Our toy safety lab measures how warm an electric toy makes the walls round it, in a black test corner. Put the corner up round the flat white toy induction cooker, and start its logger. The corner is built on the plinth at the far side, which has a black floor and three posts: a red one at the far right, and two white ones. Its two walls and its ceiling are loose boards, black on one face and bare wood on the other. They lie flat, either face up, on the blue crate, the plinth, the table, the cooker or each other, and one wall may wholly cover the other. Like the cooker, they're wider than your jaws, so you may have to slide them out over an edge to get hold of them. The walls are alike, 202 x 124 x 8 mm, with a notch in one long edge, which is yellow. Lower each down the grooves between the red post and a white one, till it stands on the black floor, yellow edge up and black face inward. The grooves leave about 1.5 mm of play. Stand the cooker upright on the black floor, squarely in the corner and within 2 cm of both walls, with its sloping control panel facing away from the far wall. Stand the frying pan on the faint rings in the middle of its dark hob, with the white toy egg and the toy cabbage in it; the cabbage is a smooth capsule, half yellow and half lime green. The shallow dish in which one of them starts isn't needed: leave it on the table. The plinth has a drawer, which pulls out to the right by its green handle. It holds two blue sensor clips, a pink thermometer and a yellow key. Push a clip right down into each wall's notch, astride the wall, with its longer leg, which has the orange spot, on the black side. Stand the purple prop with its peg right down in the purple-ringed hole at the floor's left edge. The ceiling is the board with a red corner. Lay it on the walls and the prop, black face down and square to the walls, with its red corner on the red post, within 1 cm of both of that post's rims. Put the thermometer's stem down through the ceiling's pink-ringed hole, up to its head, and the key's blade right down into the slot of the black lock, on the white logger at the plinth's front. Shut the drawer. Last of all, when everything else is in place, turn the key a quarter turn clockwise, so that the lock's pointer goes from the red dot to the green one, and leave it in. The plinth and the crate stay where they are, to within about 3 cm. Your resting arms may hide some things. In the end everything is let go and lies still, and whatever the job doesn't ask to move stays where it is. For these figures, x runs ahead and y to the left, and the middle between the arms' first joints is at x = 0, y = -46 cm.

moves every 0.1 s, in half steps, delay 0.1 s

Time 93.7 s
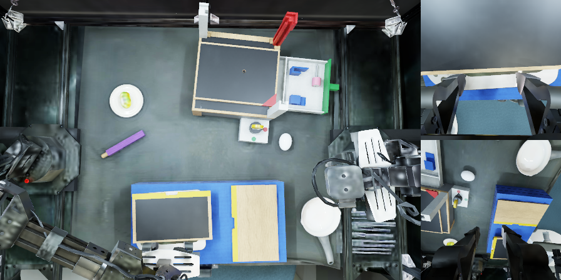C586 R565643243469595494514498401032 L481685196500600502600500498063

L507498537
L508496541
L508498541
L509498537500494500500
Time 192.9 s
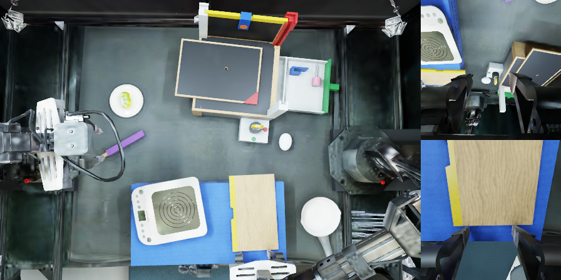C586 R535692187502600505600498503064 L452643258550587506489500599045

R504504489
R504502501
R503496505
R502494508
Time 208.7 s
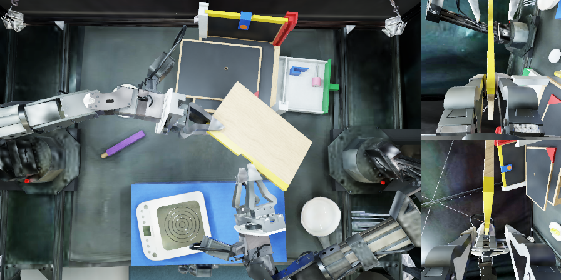C586 R521633248478509597476596486042 L512632265596526488472595489008

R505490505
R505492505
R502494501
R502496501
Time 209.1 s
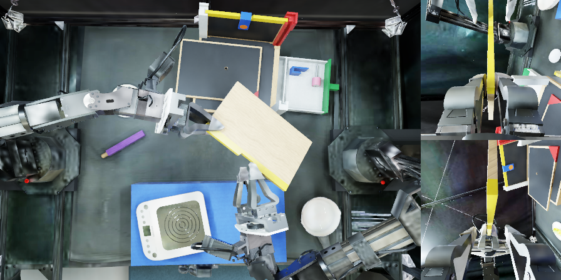C586 R522632249478508597475596487042 L512632265596526488472595489008

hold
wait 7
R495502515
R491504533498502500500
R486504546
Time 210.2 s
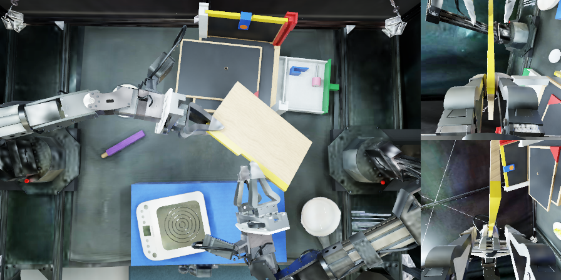C586 R522632250478508597475596487042 L512632265596526488472595489008

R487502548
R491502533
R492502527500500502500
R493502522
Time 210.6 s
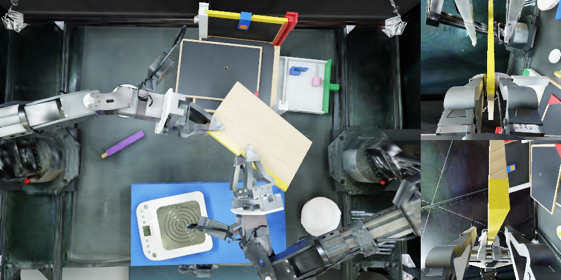C586 R520633257479509597475596486042 L512632265596526488472595489008

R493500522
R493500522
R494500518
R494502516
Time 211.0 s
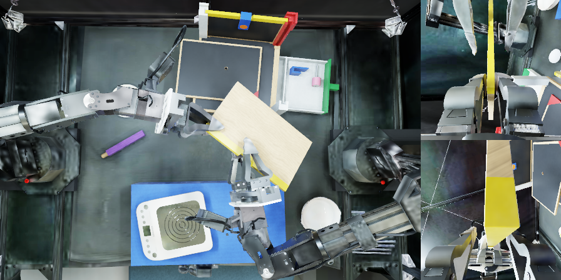C586 R519633261479508597474596486042 L512632265596526488472595489008

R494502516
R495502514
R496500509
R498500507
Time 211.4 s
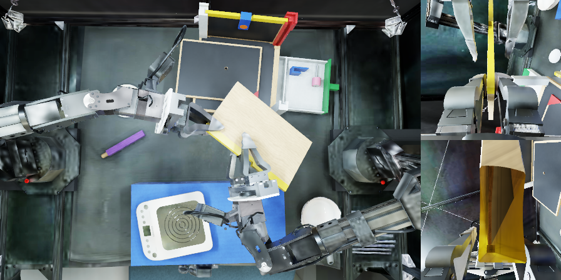C586 R519633263479508597474596486042 L512632265596526488472595489008

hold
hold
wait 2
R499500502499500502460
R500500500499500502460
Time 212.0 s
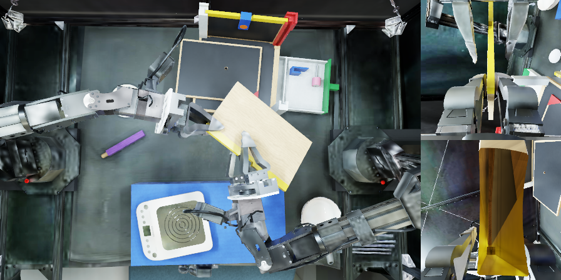C586 R519633263479508597474595486035 L512632265596526488472595489008

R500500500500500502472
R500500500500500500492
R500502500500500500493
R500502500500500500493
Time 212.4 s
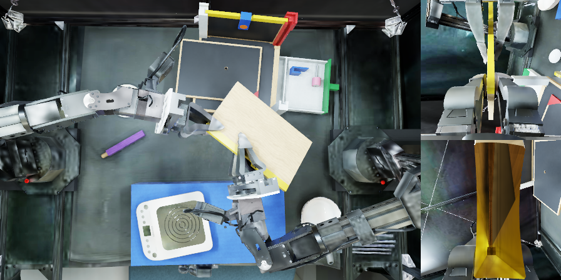C586 R519633263479508597473595486008 L512632265596526488473595488008

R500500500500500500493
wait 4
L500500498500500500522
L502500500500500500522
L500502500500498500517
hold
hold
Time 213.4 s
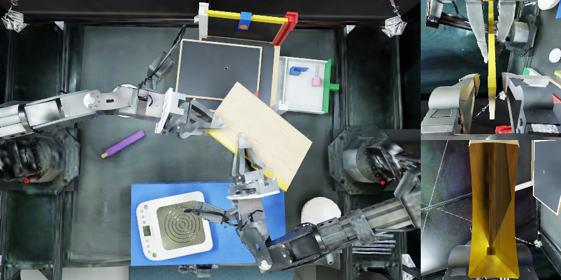C586 R519633263479508597473595486008 L512632266596526488473595488028

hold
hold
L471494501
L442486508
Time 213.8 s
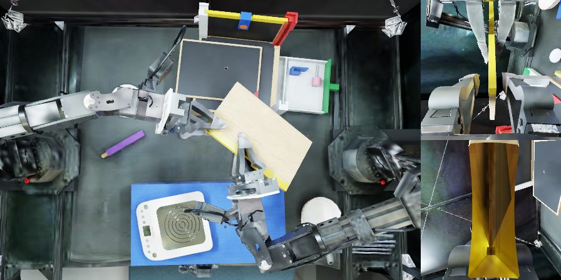C586 R519633263479508597473595486008 L511631265596526488473596489028

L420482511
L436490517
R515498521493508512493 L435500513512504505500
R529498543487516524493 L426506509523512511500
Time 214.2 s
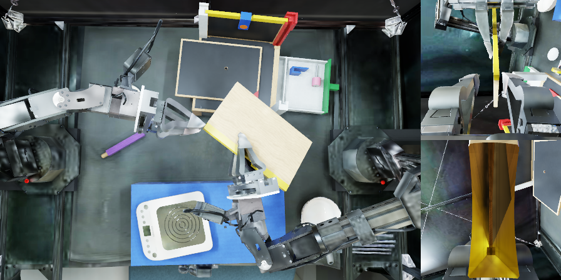C586 R519633264479509597472595486008 L501627265596525487474596491028

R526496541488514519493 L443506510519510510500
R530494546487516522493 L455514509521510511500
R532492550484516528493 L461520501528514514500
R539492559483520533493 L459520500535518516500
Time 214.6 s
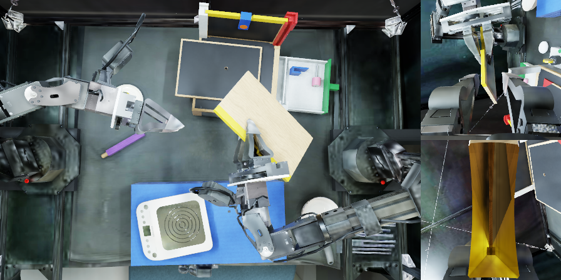C586 R523633270486512598460590483008 L492626265594530484470595504028

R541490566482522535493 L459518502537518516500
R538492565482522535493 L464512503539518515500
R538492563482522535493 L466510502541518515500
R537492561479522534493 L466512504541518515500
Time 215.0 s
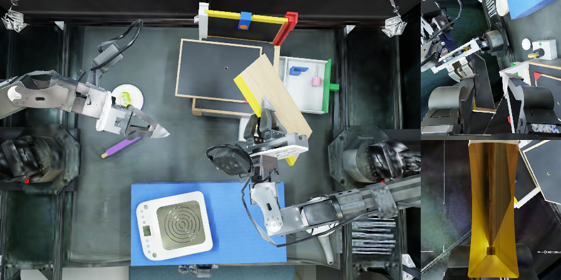C586 R531631282496522598437575481008 L485630263587545480462587532028

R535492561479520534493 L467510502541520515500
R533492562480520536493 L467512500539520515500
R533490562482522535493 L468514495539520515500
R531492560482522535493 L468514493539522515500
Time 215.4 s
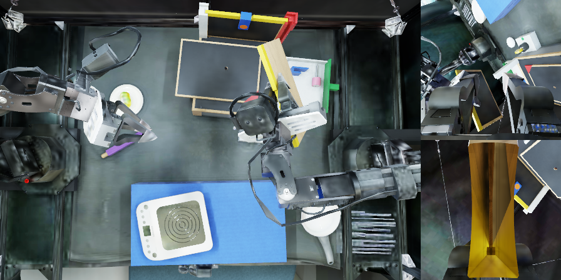C586 R538630293504533594420558483008 L478632263580557482460573556028

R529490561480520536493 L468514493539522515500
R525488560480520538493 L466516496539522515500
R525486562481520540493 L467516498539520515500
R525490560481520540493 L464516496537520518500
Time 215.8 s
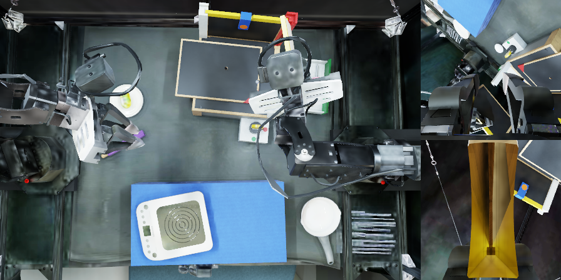C586 R544629304509544589408539490008 L472635261572568486464553577028

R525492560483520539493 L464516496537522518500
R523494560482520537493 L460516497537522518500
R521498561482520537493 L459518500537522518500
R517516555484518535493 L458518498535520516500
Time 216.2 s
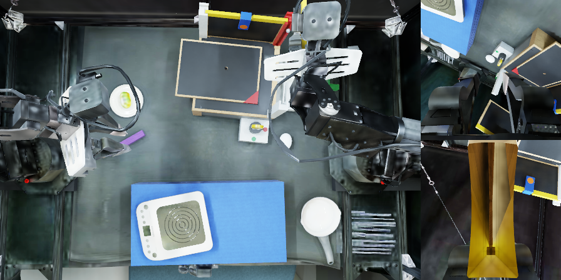C586 R549629313510554584402520498008 L466637259564577492470534589028

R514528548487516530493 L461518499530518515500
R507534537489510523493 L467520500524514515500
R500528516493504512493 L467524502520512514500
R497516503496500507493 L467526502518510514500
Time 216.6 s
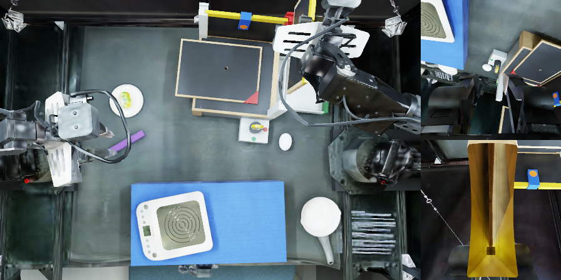C586 R554633322508563578400501509008 L458639258557582501481512597028

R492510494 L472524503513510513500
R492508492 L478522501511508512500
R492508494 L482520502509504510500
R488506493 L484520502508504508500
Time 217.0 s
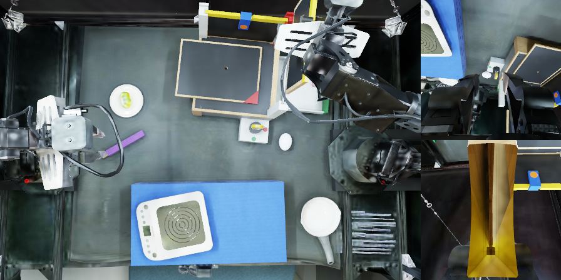C586 R554635322508564577401499511008 L454640258553585504486504599028

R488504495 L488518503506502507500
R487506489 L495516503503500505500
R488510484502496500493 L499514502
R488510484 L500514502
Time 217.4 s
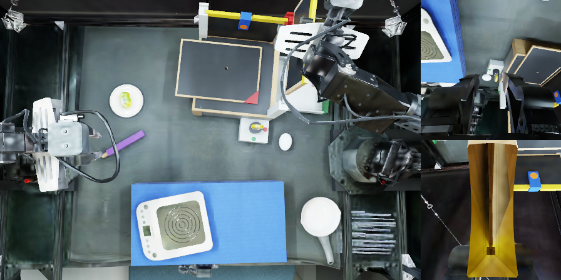C586 R554635322508564577401499511008 L451641258552585506489500599028

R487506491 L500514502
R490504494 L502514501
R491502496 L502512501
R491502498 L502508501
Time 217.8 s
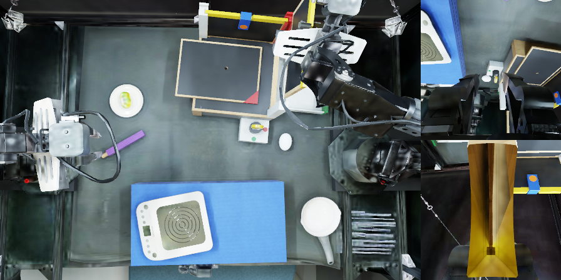C586 R554636320508563577401499510008 L451642258551586506489499599028

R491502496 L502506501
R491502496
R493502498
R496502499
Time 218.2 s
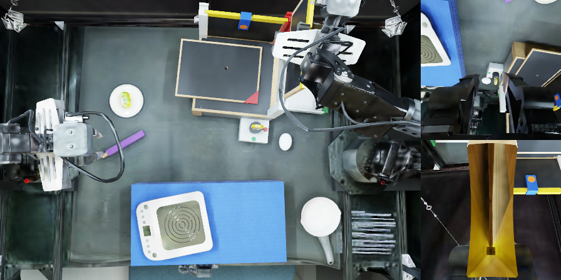C586 R553636320507563577400499509008 L451643258550587506489500599028

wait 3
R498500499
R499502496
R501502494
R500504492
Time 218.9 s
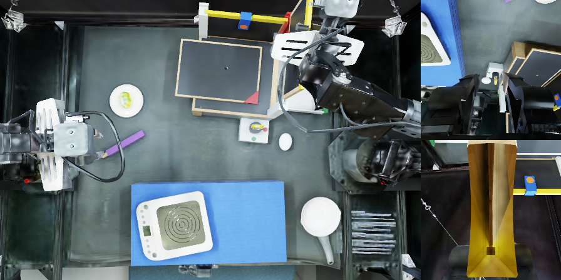C586 R553636320506563577400499509008 L452643258550587506489500599028

R502506491
R502508491502502500493
R504508493
R504508493
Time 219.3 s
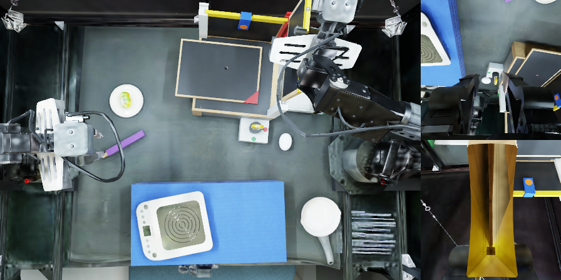C586 R552637318506563578400499509008 L452643258550587506489500599028

R505506495
R504506493502500501493
R502508489
R502506489
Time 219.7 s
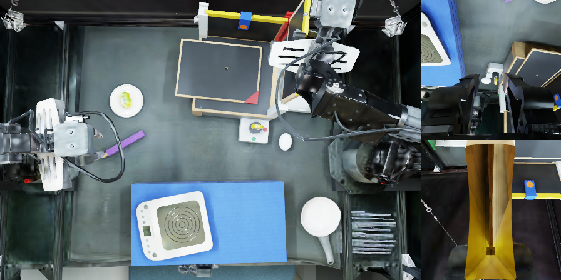C586 R552639317507562578400500509008 L452643258550587506489500599028

R502502491
R502502493
R502500493
R502500493
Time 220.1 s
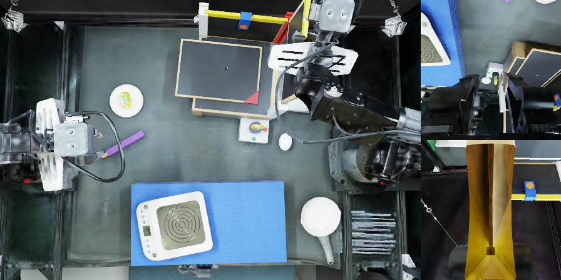C586 R552640317507561579400500509008 L452643258550587506489500599028

R501498494
R501500494
R501498494
R501500496
R499502496
hold
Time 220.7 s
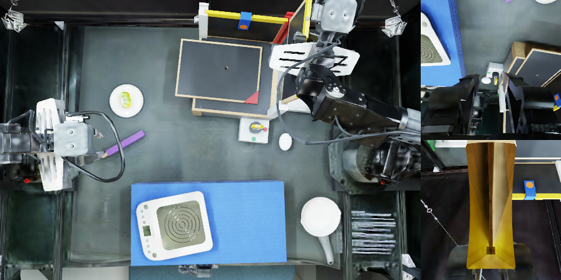C586 R553639317506561579400499509008 L452643258550587506489500599028

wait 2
R500506500496500499493
R498510500494500499493
R499512504492500500493
R499514504490500500493
R499514504490500500493
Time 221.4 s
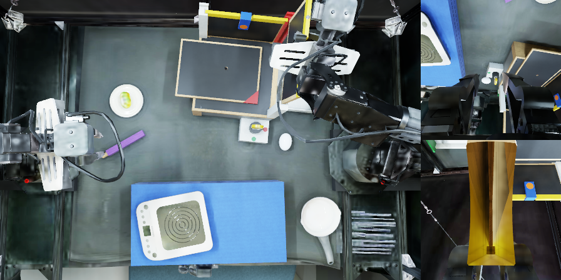C586 R553640317506563578400498509008 L452643258550587506489500599028

R497512505490500500493
R497512505489500498493
R495512503491500498493
R495516505491498498493
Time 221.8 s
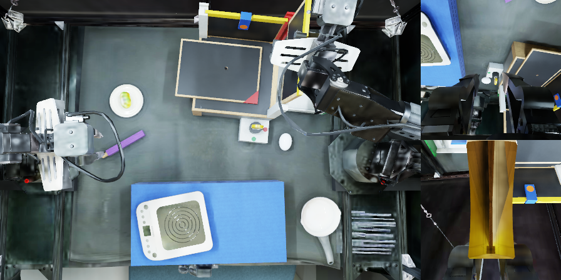C586 R553641318506566575400498509008 L452643258550587506489500599028

R498518507490498500493
R498516507492500500493
R497510505
R497508503
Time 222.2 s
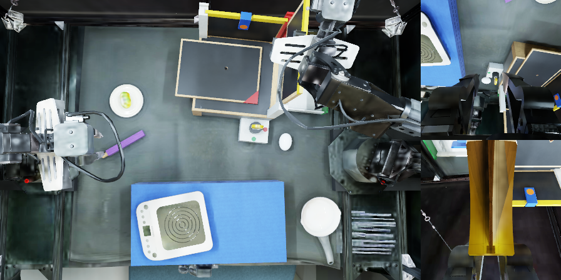C586 R553643318505568573400498509008 L452643258550587506489500599028

R497506503
R497504503
R497504503
R497504503
